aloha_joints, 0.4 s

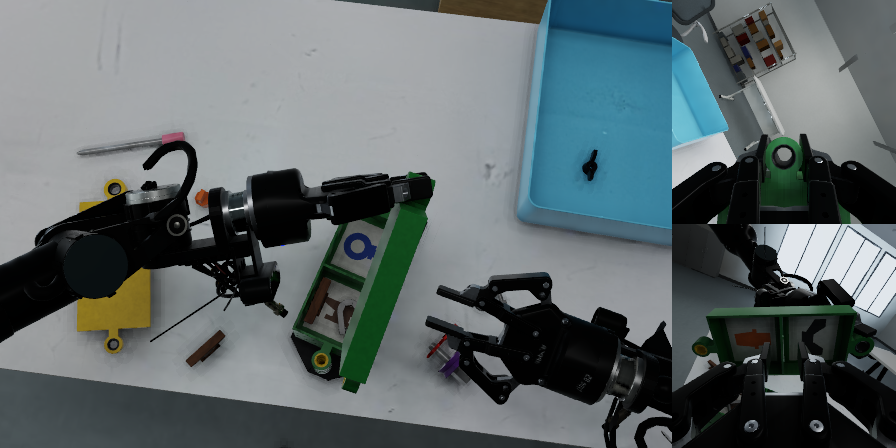R joints 23 -58 34 102 39 38 -25, 294 -96 274, 25 97 -5, 89 -21 40, 30. L joints -60 22 -11 -73 -131 13 36, 409 -57 303, 25 -96 9, -44 -3 90, 31. Camera 174 -2 1019, 25 3 -97, 11 -99 0
[-1.047, 0.390, -0.186, -1.277, -2.286, 0.228, 0.626, 0.35, 0.400, -1.005, 0.588, 1.772, 0.678, 0.659, -0.433, 0.35]

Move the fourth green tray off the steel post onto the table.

[-0.952, 0.330, -0.308, -1.217, -2.245, 0.316, 0.680, 0.00, 0.402, -1.005, 0.587, 1.771, 0.679, 0.659, -0.434, 0.33]
